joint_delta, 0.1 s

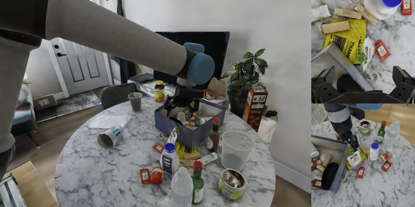R joints -204 -59 85 -106 -86 111, 637 -123 188, -11 12 -99, -69 70 17, 85. Camera 150 -422 551, 67 59 -46, 64 -77 -5

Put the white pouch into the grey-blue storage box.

R499511495500501515500
